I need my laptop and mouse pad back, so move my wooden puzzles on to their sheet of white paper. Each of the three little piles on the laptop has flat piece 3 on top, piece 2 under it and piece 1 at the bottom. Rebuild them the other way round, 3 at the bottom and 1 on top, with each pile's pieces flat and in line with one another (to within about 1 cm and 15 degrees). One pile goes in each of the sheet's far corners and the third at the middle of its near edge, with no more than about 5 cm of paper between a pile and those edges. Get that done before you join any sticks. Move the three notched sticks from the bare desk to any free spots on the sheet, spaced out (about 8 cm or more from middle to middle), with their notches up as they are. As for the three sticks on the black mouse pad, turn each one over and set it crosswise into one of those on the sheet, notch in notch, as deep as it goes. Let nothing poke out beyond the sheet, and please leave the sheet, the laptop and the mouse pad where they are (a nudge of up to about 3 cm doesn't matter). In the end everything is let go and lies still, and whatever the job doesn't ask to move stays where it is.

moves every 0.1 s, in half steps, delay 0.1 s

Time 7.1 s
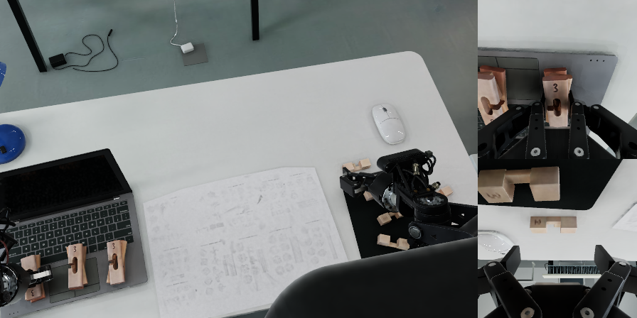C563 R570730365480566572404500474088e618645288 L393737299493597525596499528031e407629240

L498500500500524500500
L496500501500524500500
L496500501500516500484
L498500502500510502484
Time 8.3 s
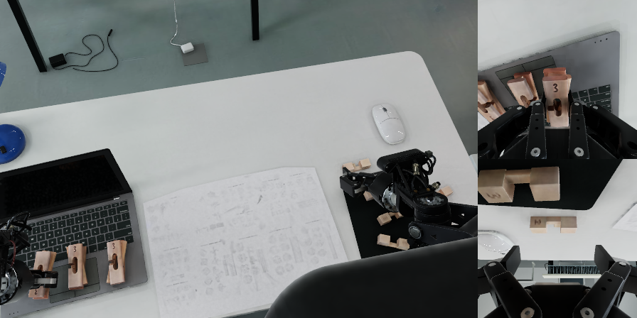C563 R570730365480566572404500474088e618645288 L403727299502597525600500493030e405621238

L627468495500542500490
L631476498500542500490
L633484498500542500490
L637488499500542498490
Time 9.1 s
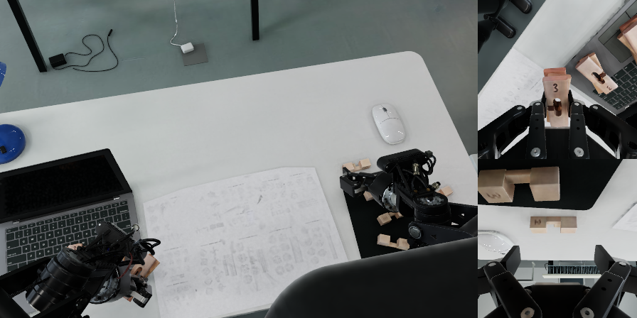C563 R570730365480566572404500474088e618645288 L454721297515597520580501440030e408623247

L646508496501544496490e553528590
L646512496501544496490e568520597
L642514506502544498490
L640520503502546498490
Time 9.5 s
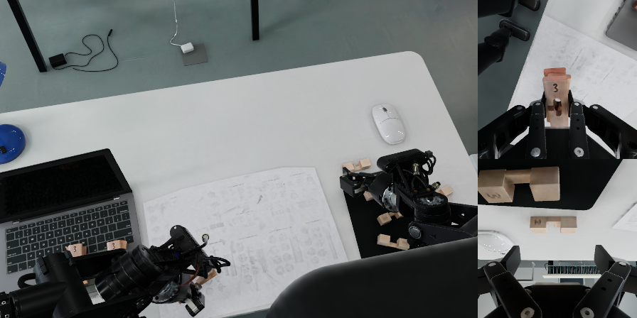C563 R570730365480566572404500474088e618645288 L481723296521597514559499419030e419629263

L635534496500546498490
L629544495500546500490e621512577
L595542496500538500490e600502559
L564530505502528498490
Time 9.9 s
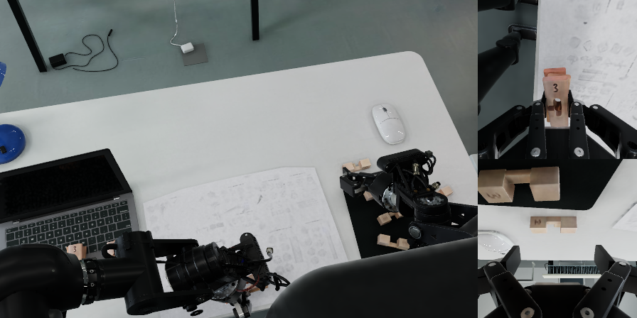C563 R570730365480566572404500474088e618645288 L505731295524597507532499405030e437634277

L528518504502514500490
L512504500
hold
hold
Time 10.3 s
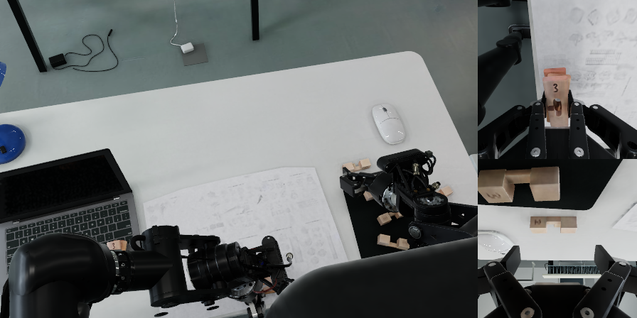C563 R570730365480566572404500474088e617645288 L511734296525597505523499403030e445634281

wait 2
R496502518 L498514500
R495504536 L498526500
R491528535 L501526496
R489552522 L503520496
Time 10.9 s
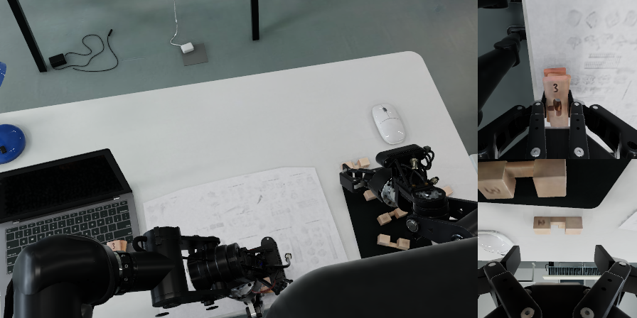C563 R571732369481567572403500474088e615646289 L511737296525597506523500403030e446635280

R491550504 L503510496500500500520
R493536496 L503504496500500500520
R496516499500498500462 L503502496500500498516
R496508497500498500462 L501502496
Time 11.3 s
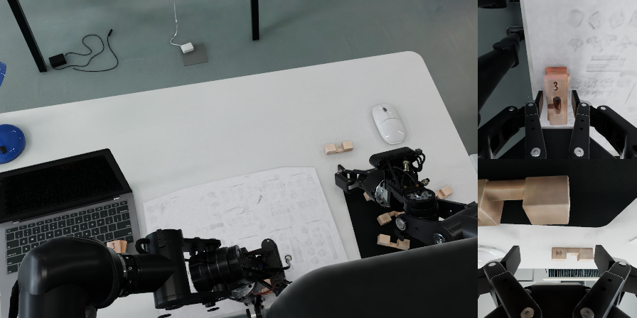C563 R570739371480566572403500474082e609651289 L511739296525597506523500403046e447636280

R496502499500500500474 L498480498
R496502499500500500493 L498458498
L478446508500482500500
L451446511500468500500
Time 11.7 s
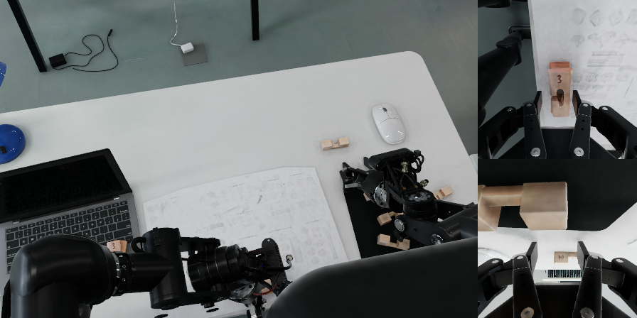C563 R570740371480566572404500474051e609651289 L511734295525597506525500403048e443634279

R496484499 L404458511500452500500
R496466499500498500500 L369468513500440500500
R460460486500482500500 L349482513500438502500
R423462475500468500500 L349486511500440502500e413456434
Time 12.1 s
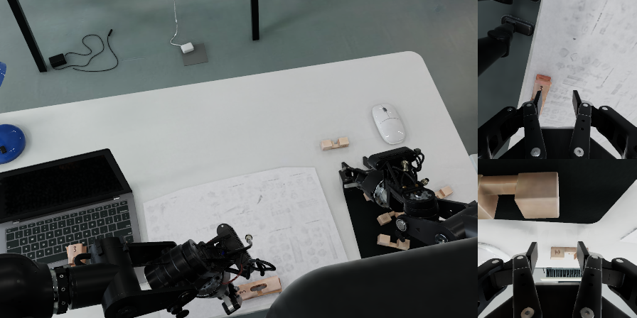C563 R567737370478567571404500471051e610649290 L492725298522596515556500417048e427631271

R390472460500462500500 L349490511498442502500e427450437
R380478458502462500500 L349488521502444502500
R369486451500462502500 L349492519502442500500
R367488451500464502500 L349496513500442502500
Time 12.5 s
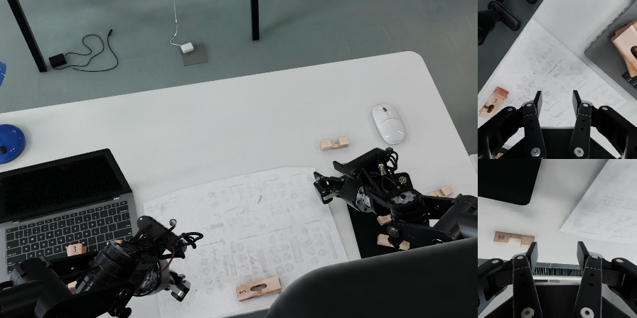C563 R547732361461567563415501447051e609647292 L464723301515597522584499446048e413623258

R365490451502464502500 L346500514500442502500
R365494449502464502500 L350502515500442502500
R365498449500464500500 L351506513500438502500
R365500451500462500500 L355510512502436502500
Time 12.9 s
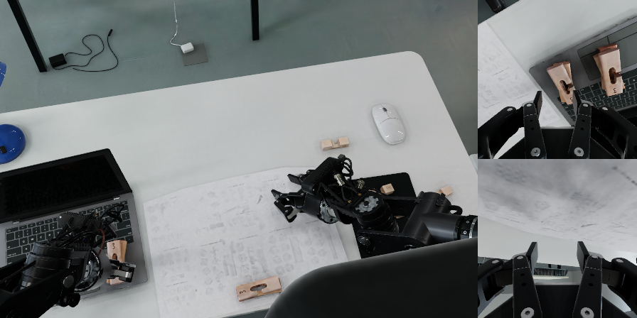C563 R521732351446567551431500428051e599648296 L434723304505597525599499485048e407619248

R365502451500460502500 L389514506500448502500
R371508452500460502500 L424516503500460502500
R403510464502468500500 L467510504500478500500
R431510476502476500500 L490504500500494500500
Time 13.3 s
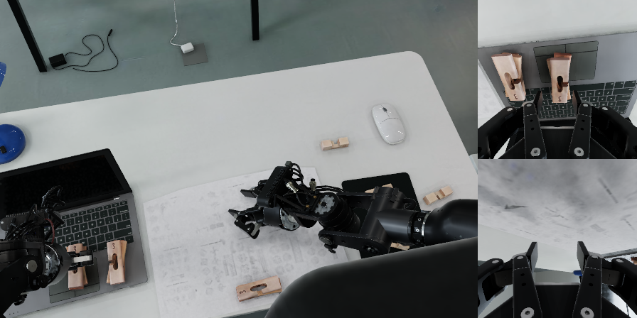C563 R496733341434567535453500412051e584650299 L415725306496597525598500518048e406619245

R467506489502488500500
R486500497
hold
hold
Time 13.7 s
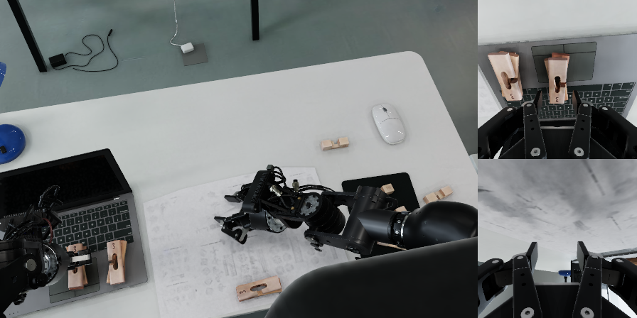C563 R490735338431566530460500408051e579651298 L414725306495597525598500519048e406620245

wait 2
R514488511500510500500 L500518502
R529478518498518500500 L500536502
R566470540498532500535 L504540499
R597468558498542498535 L505532497
R618478564496546497524 L502518498500500500467
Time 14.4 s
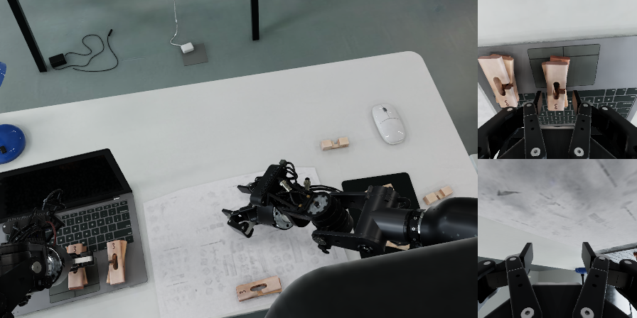C563 R498730344438567540445500416071e585649299 L414731306495597525598500520048e407623246

R620484563498544500506 L502508498500500500467
R622490563498544498500 L502504498500500500477
R622492565496544497500 L500504498498500500488
R620496565498544498500 L501502496498500500488
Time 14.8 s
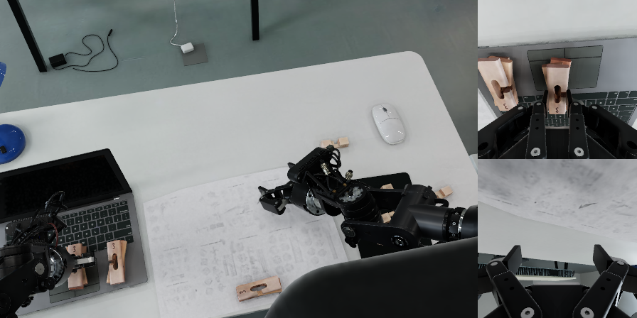C563 R522727357454568557422499437086e598647298 L414732307495597526598500520028e408624247

R622500565498544498500 L501502496500500500488
R618508560496546499500 L501486496
R618510562498548498500 L501472496
R585514543498538498500 L528464522
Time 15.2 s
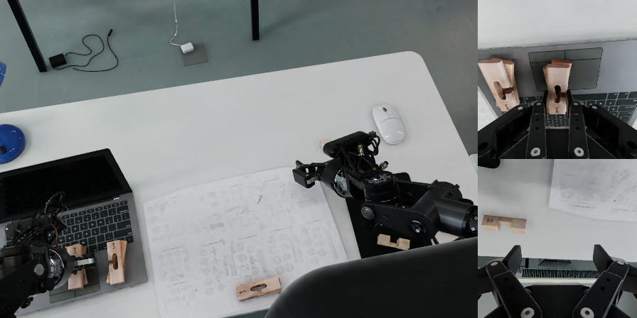C563 R545727370475570567406500466086e603646296 L415731306496597525598499520028e408624247

R554516527498528500500 L557466544
R518512510500514502500 L595478564502500498490
R505506503 L610490571
L621502577
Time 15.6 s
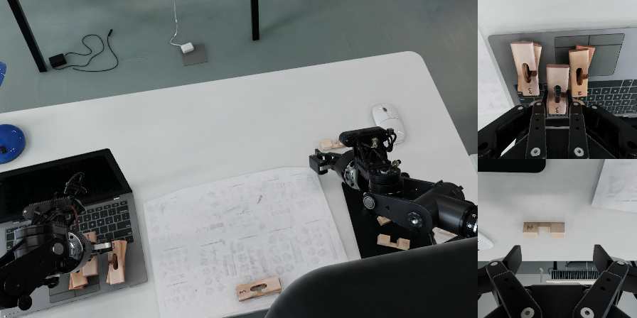C563 R555729375487570570402500481086e602648295 L426726313494597524598501522028e411624253

L617510576502500498490e568520591
L612524571e580518591
L607524576
L579528553502500500490
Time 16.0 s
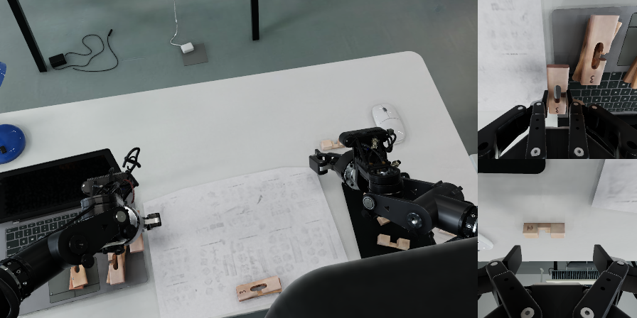C563 R555730375487570570402500482086e602648295 L446730327494597525597500523028e423629268

L553530529
L524518513e530500522
L512506502e513490515
L502492511
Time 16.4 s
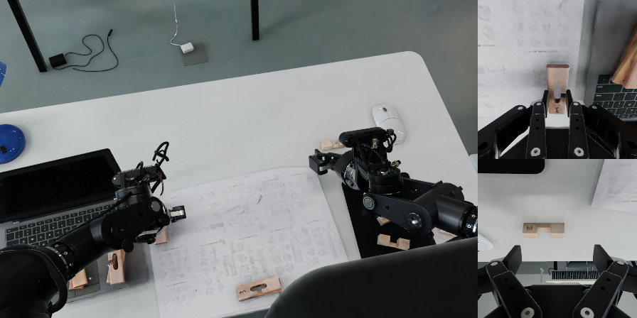C563 R555730375487570570402500482086e602648295 L455735331494597524597500523028e433633274

L501494506
hold
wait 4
R505494513 L500512500
R509490526 L502526502
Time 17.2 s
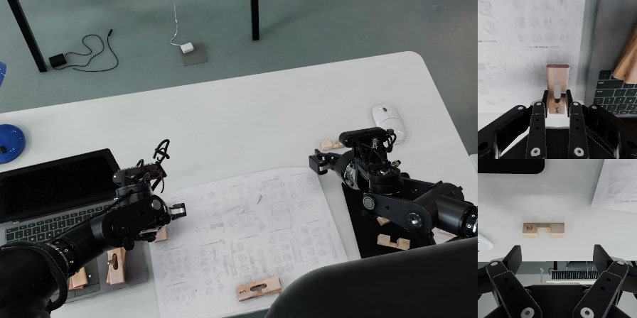C563 R555730375487570570402500482086e601648296 L455735332494597525597500523028e433633275

R515508548 L500528498
R517532558 L503522495e516498511
R511546535 L501512496498502500520e512490513
R498548508 L501500506500502500520
